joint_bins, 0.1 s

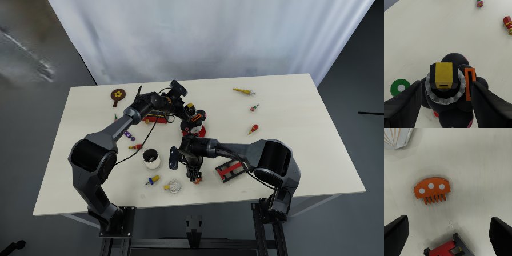R joints 64 104 -70 -7 62 -17, 175 -20 102, 9 -10 -99, 98 -14 10, 79. L joints -27 101 -77 -33 35 45, 389 9 209, 43 -56 -71, -79 -61 0, 47. Camera -161 4 934, 53 -2 -85, -5 -100 -1

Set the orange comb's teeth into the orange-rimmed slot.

129 131 127 129 128 123 209 128 128 128 128 128 128 120
